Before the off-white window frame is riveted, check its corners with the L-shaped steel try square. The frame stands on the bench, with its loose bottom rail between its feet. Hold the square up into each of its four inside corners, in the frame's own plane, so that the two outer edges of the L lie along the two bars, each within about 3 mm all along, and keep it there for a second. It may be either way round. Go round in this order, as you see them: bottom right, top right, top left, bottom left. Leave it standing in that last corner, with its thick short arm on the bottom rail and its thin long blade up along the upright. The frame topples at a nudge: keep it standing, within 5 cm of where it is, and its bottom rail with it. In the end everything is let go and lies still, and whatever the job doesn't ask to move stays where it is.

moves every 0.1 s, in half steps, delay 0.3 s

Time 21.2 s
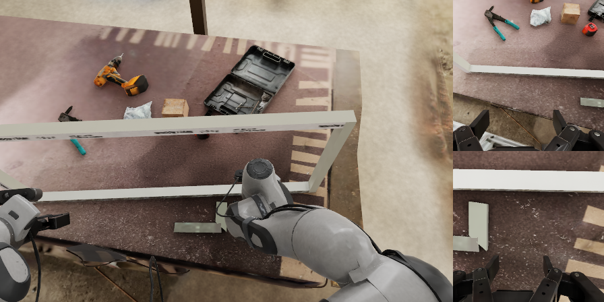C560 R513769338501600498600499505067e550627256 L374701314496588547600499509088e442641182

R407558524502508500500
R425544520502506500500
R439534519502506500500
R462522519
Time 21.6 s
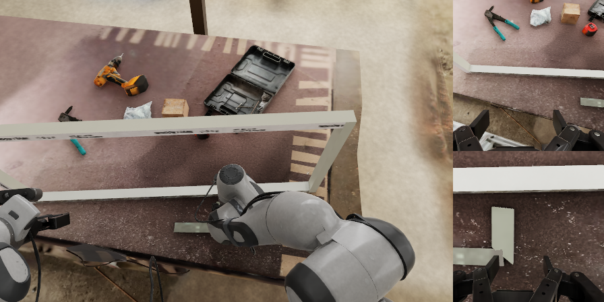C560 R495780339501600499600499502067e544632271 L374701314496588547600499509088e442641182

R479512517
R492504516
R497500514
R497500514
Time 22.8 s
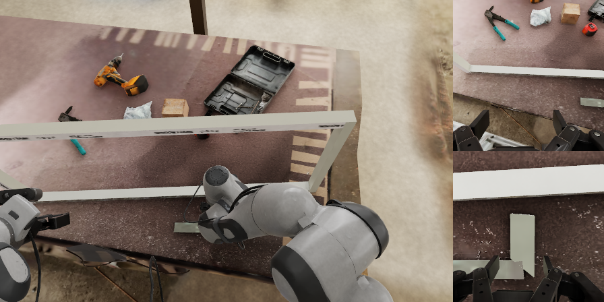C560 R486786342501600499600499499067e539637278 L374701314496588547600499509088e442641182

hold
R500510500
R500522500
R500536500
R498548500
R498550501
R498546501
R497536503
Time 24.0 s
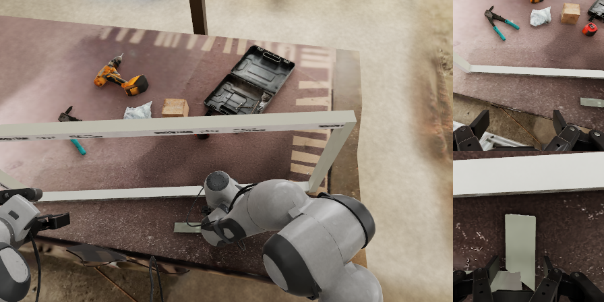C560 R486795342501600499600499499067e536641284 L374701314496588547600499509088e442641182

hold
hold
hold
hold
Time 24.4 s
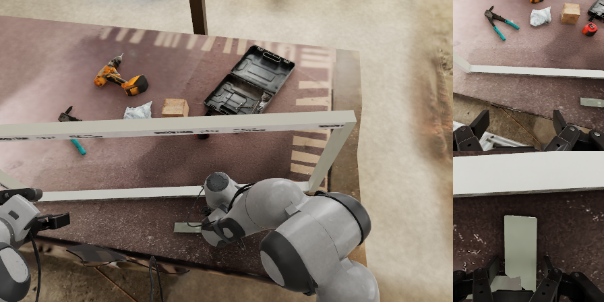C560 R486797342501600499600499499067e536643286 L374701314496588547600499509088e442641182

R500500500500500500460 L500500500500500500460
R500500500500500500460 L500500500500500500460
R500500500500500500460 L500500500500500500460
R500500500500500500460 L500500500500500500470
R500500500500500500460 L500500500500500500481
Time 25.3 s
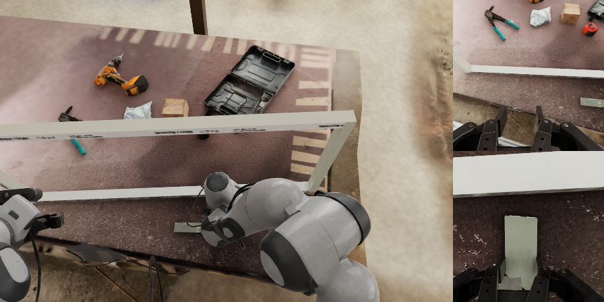C560 R486797342501600499600499499045e536643286 L374701314496588547600499509044e442641182

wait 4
R500490500 L508512502493494494500
R500482500 L514522502487486486500
R493452494504492501490 L528544503477474476500
R486424488508486502490 L539556508467462467500
R475390475514472502490 L549572509459452460500
R473366460518462503490 L553580510450446454500
R477372446518456501490 L555584510446440453500
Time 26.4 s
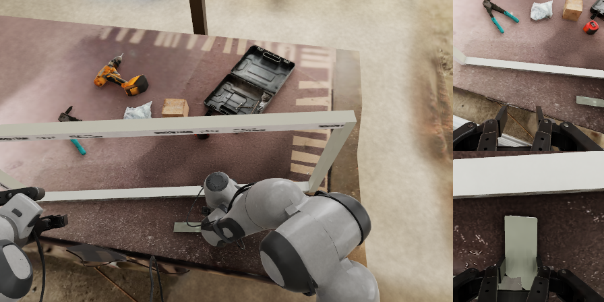C560 R485796342500600500600500499045e536642285 L377705313500591542599493515044e442639184

R484388440521454499490 L557586511444438453500
R494412443519458497490 L559582511441436456500
R498430450517462496490 L563580510439436455500
R502446461515468498490 L567574511438436459500
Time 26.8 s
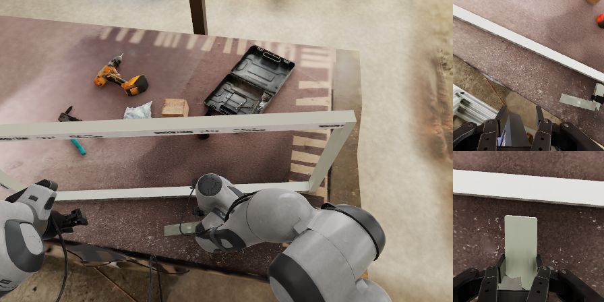C560 R477781340496600509599503516045e538636275 L387718312513597522588478543044e440632196

R504456470513474499490 L569570514438438459500
R509470480508482500490 L572564516435438463500
R512478485506488500490 L575558521435438465500
R515484489504492499490 L577554528432440466500
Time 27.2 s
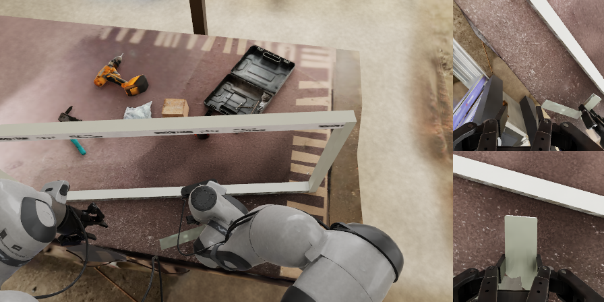C560 R474772334495599516595500532045e541631265 L398732312531595501564478574044e435627214

R513486491504494499490 L580550533430442468500
R512488493502494499490 L583546540429444469500
R512488493 L585544547427446471500
R510488494 L586540553426448473500
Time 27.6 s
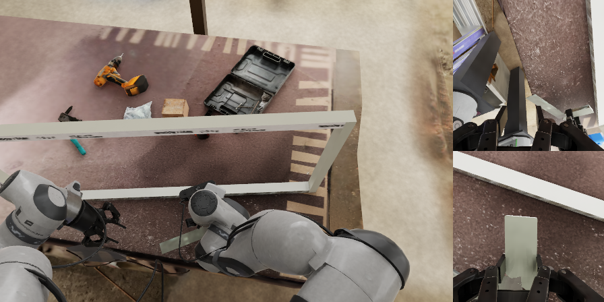C560 R474771333494598518593499536045e542630262 L410742312551585485534496594044e429625232

R507490496 L586538559426450475500
R507494498 L586536566424454476500
R504498499 L587534570424456476500
L588534574423460478500
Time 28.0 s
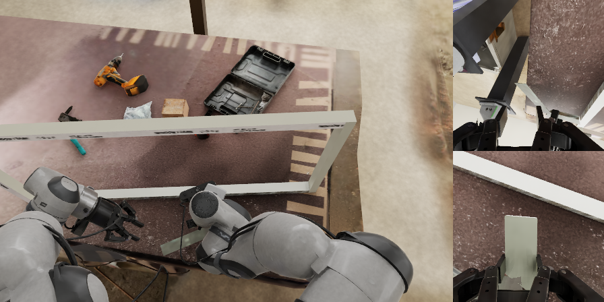C560 R474770332494598519592498538045e542629261 L424749316569568475508527596044e423629251

L587534578423462478500
L585534580423466478500
R496502501 L580534581423468478500
R496502501 L571532576429472480500
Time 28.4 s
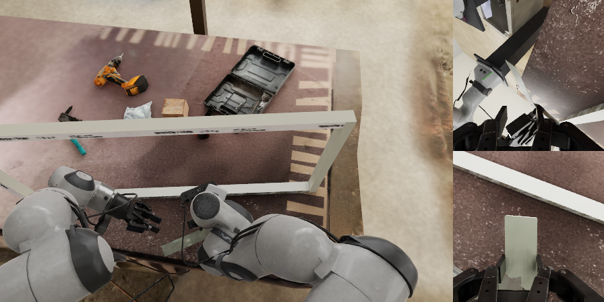C560 R475769332494598520592498539045e543629259 L437755323582549472492560579044e419636268

R496502501 L564530572433476481500
R498502501 L551524565443480481500
L543518559449484483500
L533512550460488488500
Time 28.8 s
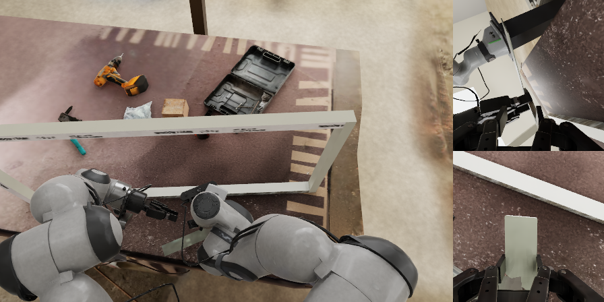C560 R475769332494598519592498539045e543629259 L450760332592529473488586550044e417647283

L524508541468492490500
L515500531477496492500
L509494523487498495500
L503490519493500496500
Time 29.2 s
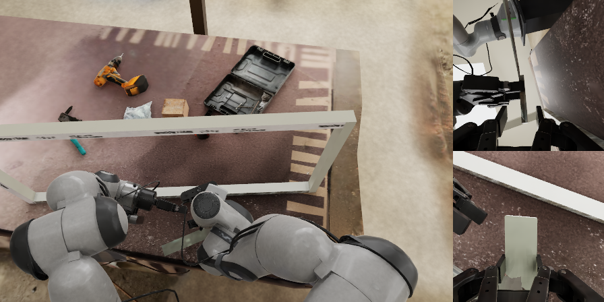C560 R475769332494598519592498539045e543629259 L457764339596516476491596527044e415656291

L502488517
L502488515
L503490513
L503494511
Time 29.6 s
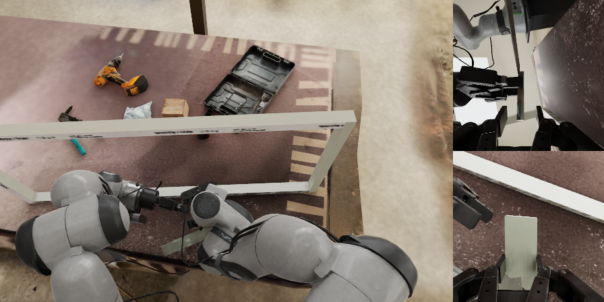C560 R475769332494598519592498539045e543629259 L458765340596513476492597521044e414659293

L502496509
L501500504
hold
hold
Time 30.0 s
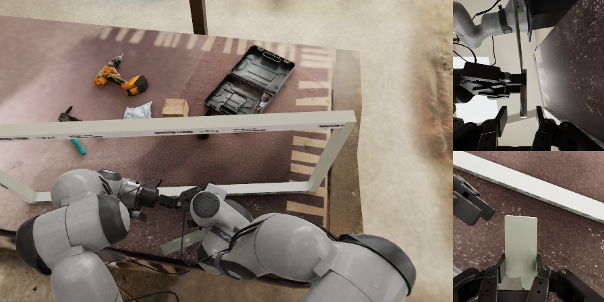C560 R475769332494598519592498539045e543629260 L458764342596512476493598520044e414660294

hold
hold
hold
hold
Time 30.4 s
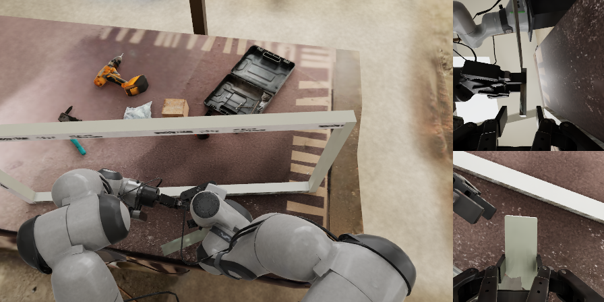C560 R475769332494598519592498539045e543629260 L458764342596511476494598520044e414660294

L511500497
L525502492
L542504488
L556508481498498500500
L564514477
L566518476
L558518476500498506500
L549514478502498507500
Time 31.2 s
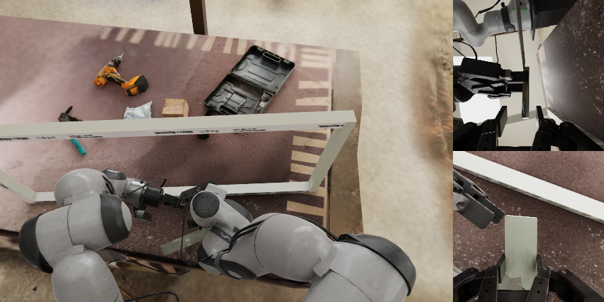C560 R475769332494598519592498539045e543629260 L462763342597509475496598519044e415660294

L536510480504498507500
L525506484504498507500
L514504485504498507500
L508504486506498508500
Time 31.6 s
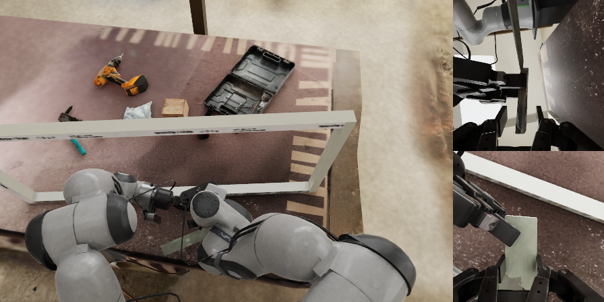C560 R475769332494598519592498539045e543629260 L471765340597507475497599517044e418660295

L505504487506498508500
L505504487506498508500
L505502487506498508500
L505500487505498505500
L504500491
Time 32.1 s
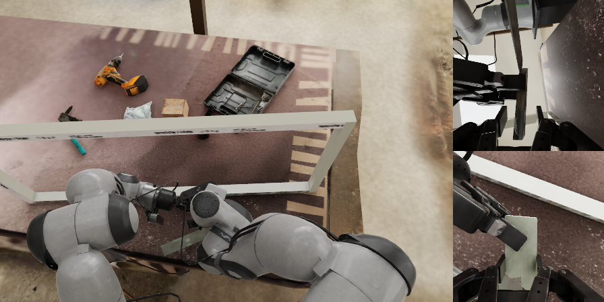C560 R475769332494598519592498539045e543629260 L473766340597507475497599517044e419660295

L503500495
hold
hold
L498504501
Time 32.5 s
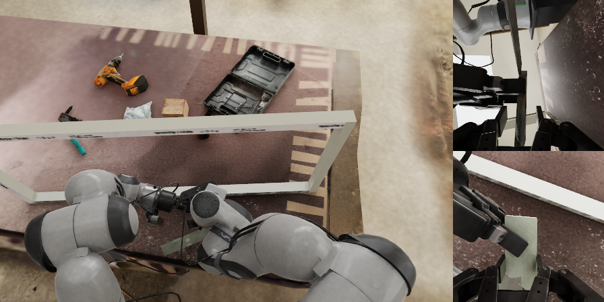C560 R475769332494598519592498539045e543629260 L474766338597510476494598518044e420658293

L497504503
L497504503
L498502501
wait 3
L500502502500502498460
L500502502500500498460
L500502502500500498460
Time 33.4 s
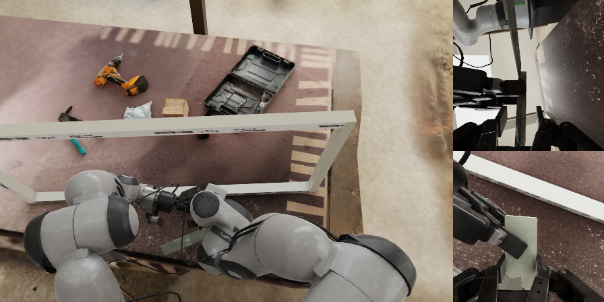C560 R475769332494598519592498539045e543629260 L474766338597511477493598519044e420657293

L500502502500500500470
L500500502500500500481
L500500502500502500488
L500500502500502500488
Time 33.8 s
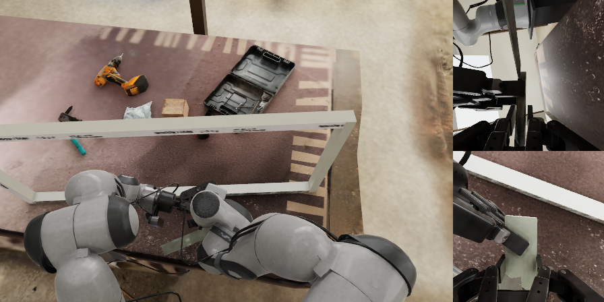C560 R475769332494598519592498538045e543629260 L474766338597511477493598519020e420657293

L500500502500502500489
hold
hold
hold
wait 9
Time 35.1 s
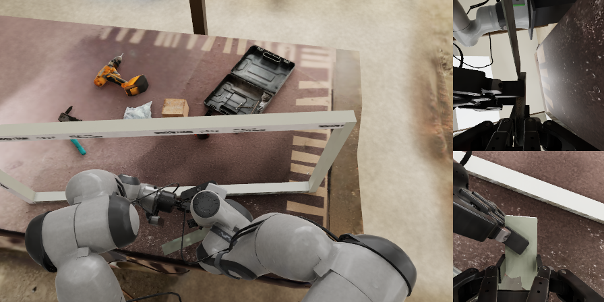C560 R475769332494598519592498538045e543629260 L474766338596511476494598519012e420657293

R499502498500500500523
R499502498500500500523
R499502498500500500523
R502502500500502500515
R505502503500502500507 L503498495
R507502504 L504498493
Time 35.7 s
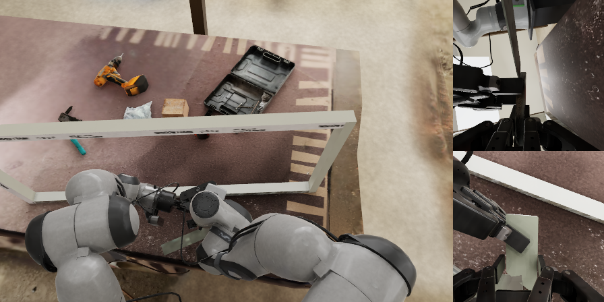C560 R475769332494598519592498539056e543629260 L474766338596511476494598520012e420658294

R507502504 L503496495
R507502504 L503496495
R505502503 L503496495
R503502503 L503496495
L503496495
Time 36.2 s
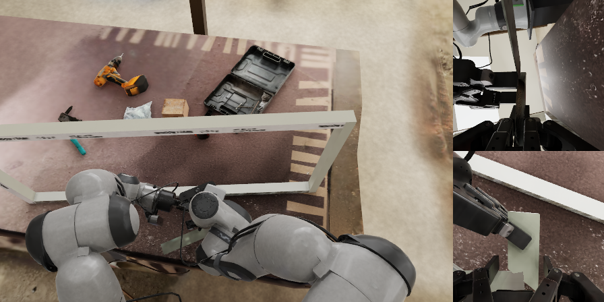C560 R474769332494598519592498539067e543629260 L473766339596511476494598520012e420658294

L503496495
R499490498 L503496497
R499480496 L502496499
R524454496498502500500 L500496500
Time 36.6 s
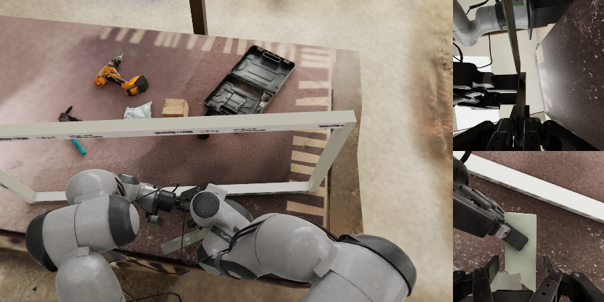C560 R475769332494598519592498539067e543629260 L473766338596511476494598519012e420658294

R549430496497504497500 L500496500
R587404498495506495500 L505480503511502499490
R617388501495508495500 L513466507522506495490
R649394505493510496500 L526440511543512493490
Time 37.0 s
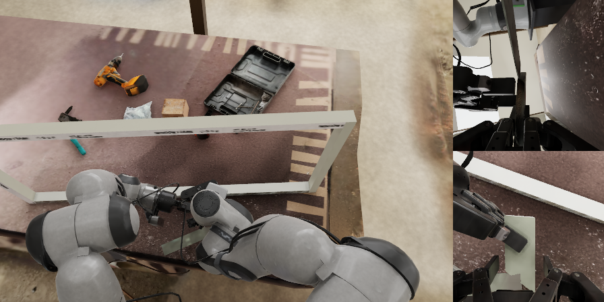C560 R476767332495598518593498537067e545628257 L474766338596511476494598519012e420658294

R667408508492510498500 L536424511561518489490
R676420506492510500500 L547412508578524485490
R675430504491510504500 L555410504589530484490
R669430500494510507500 L562420499596532481490
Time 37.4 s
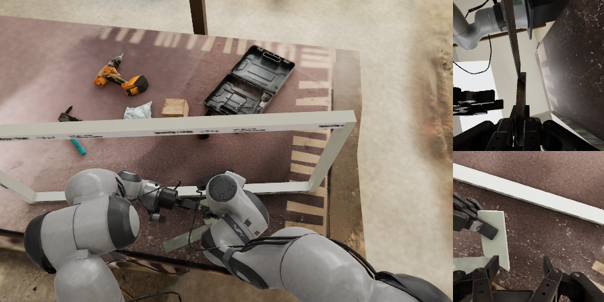C560 R494752335499599516595496531067e552625243 L476762339596511474497596529012e421655292

R665428499496510509500 L566430499598534480490
R662426496501508511500 L568450499599534478490
R661422494503506511500 L570466500601534478490
R662420490509506513500 L571486504601534476490
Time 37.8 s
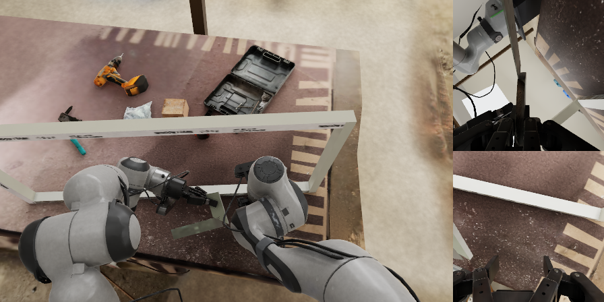C560 R522742338501599512597496524067e561626229 L485748340593515466511575565012e425648286

R664418490512504511500 L571496506602536474490
R666418487518504509500 L570510508600536474490
R665416485521504505500 L569520514600538474490
R662418482524502504500 L570530518598538473490
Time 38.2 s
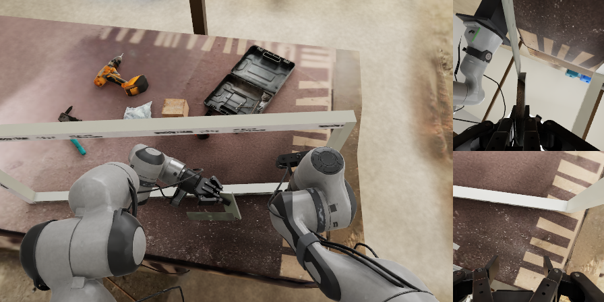C560 R548730338497599514599501517067e566629216 L497741339589523460531536588012e430643281

R658418479526502503500 L569536522598540473490
R644424479527502501500 L567544528598542473490
R634426479527502499500 L566550531597542475490
R614434484523500498500 L565558537595544475490
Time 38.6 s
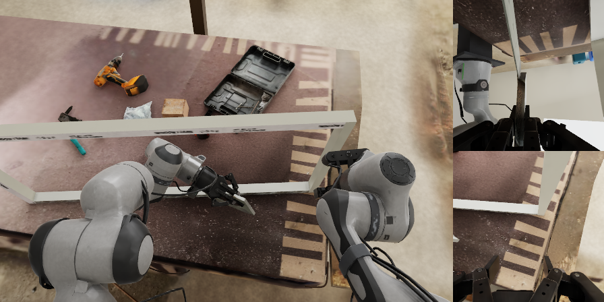C560 R574718337494597524599503512067e567635203 L508744339584533457549488586012e434642280

R601440487522500495500 L564562541593546474490
R580452494518498494500 L562566547593548476490
R567462497516498496500 L561570553592548478490
R545474503510498494500 L560570557592550478490
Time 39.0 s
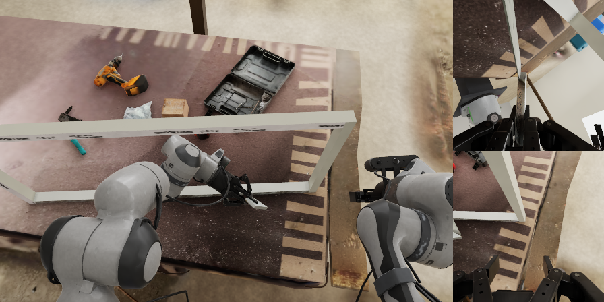C560 R594709333494593537600503508067e566641193 L518749340579544458561447559012e438642280

R530482510507496496500 L559568559592552480490
R519488513503496495500 L558564562589554482490
R517492515503496495500 L557562566589554484490
R515492514503496495500 L554560570588554486490
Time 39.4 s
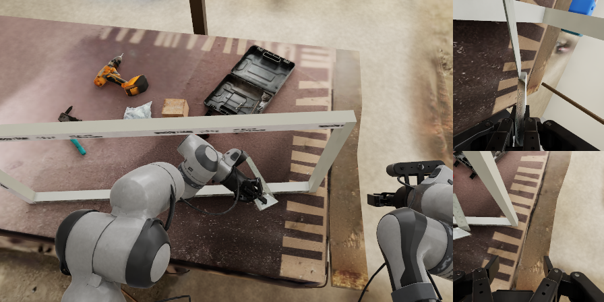C560 R602704330495590543600502507067e565644189 L527758345574556463564424514012e442645283

R515492514503496495500 L554558572590556488490
R514494512 L553556574589558490490
R512496511 L553554576587558491490
R508500508 L551552575584558493490
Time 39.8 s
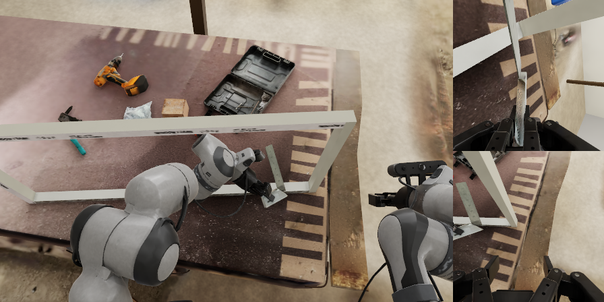C560 R602704330495590543600502508067e565644188 L533764351570565470558425469012e446647285

R502500507 L549550575583558497490
R499502504 L544550569577554499490
L539550564570550500490
R496498501 L533548556560544501490
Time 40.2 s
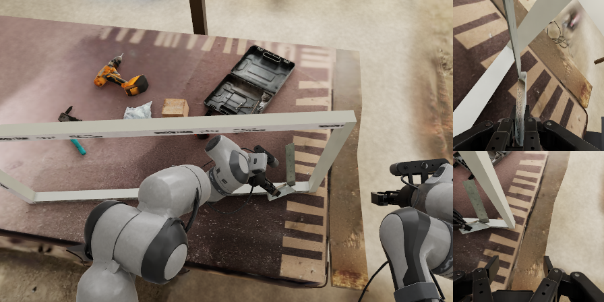C560 R604703332496589545600500509067e565643189 L541771360564575484538451421012e450651287

R496498501 L528546551551538503490
L522542543541530502490
L519538538532524502490
L515532531521516499490
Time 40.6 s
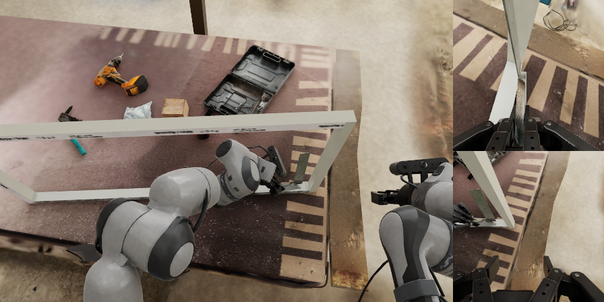C560 R604703332496590544600500509067e565643190 L545775366561579495519480404012e453654289

L512526526513510499490
L509522523509506498490
L507520520506504500490
L508518518
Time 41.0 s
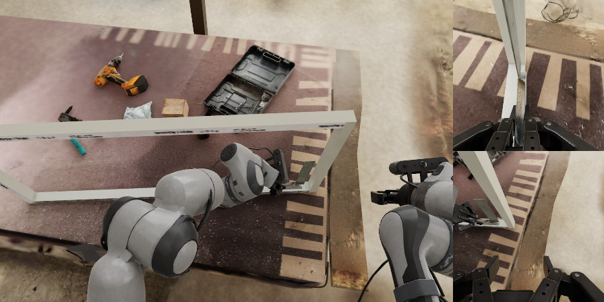C560 R604703332496590544600500509067e565643190 L547778369559581501506497400012e455657291

L508518517
L507518514
L505514512
L502508507
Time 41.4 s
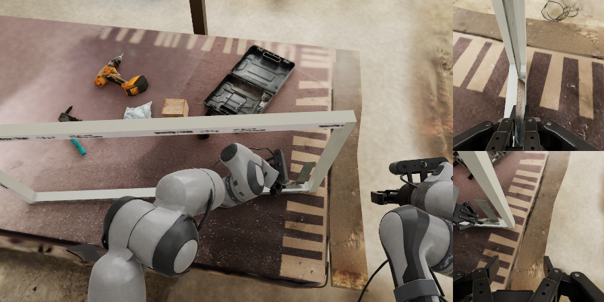C560 R604703332496590544600500509067e565643190 L547779370559581502505499400012e455657292

L501502504
hold
L498496500
L497496497
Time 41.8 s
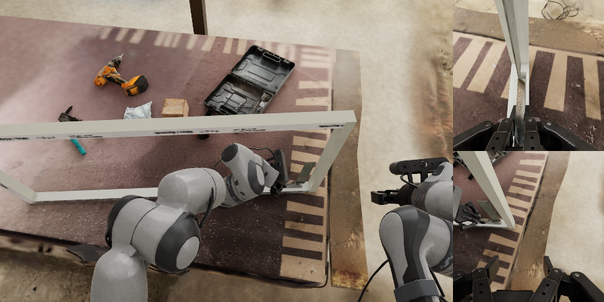C560 R604703332496590544600500509067e565643190 L548781371559580503504500400012e455660293

L497498497
L497498497
L497498497
L497498497
L497498497
L497498497
L500502500
L505504503
L515510506
L522514510499498498490
L528520511
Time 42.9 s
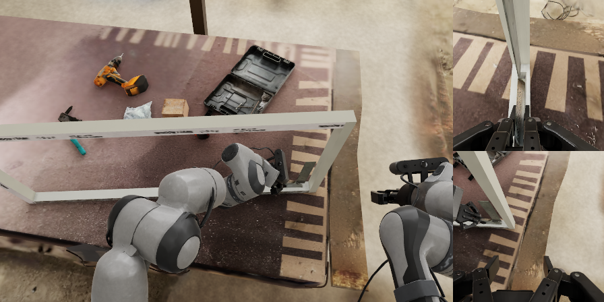C560 R604703332496589544600500509067e566643190 L549781372559580503504501400012e456660294

L532524512
L532528512
L529528514
L526526513
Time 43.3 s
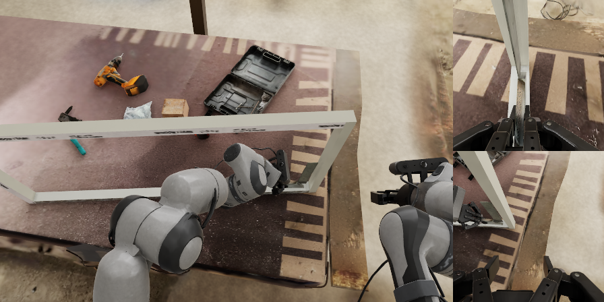C560 R604703332496590544600500509067e566643190 L550782372559580503503501400012e457661294

L523524514
L519520513
L517518513
L515516512
